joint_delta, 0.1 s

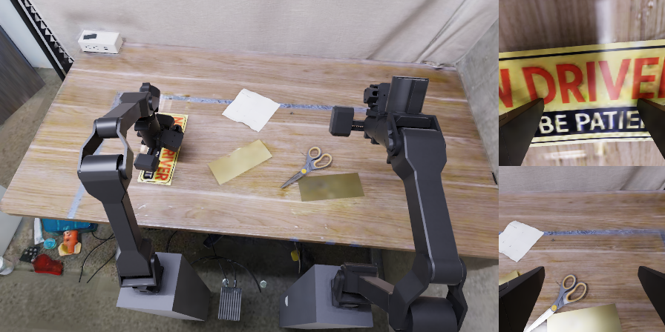R joints 1 70 74 -44 -1 1, 354 -245 277, 76 3 -65, 2 -100 -2, 86. L joints 7 116 80 -54 -1 104, 367 296 15, 0 1 -100, -99 12 0, 86. Camera -103 3 838, 48 1 -88, 7 -100 2

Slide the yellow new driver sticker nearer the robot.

L502470454515502467500
